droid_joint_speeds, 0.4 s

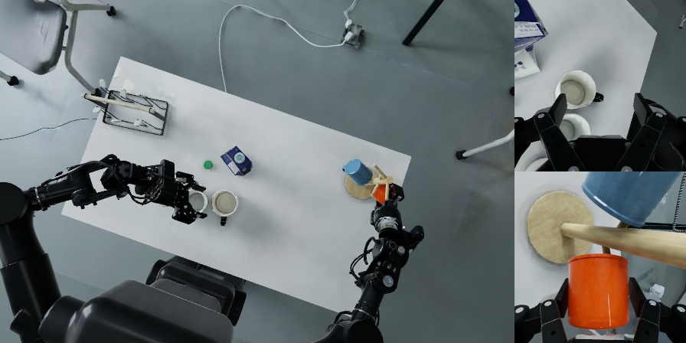R joints 51 -41 28 36 -4 8 -29, 531 -499 111, 64 -6 -76, 76 -10 65, 69. L joints -76 40 2 -91 82 -31 -23, 320 29 195, -2 -75 -66, -79 -39 47, 86. Camera 397 -110 1208, 6 2 -100, 32 -95 0

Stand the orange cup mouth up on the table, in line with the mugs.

[-0.01, -0.07, 0.01, 0.08, 0.02, -0.01, -0.01, 0.44, 0.45, -0.19, -0.29, 0.15, -1.46, 0.17, 0.44, 0.01]
